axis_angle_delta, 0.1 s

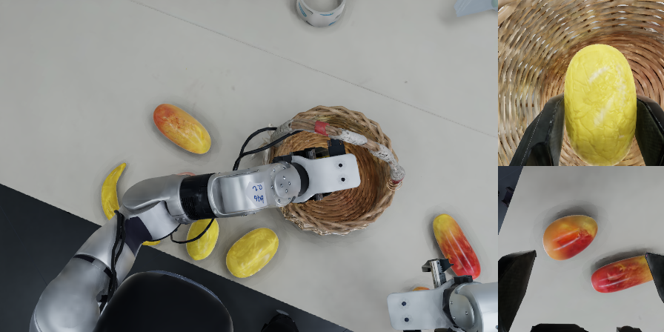R 215 -301 101, 6 5 -100, 87 48 7, 81. L 348 -97 80, 52 -44 -73, -81 -51 -28, 42. Camera 113 -51 921, 22 9 -97, 37 -93 0

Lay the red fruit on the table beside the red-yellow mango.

right position: -0.1 -0.2 0.0; rotation: 0.05 -0.06 -1.00 0.4; gripper: 8.2
left position: 2.2 -0.5 -2.0; rotation: 0.07 0.54 0.84 7.1; gripper: 0.0
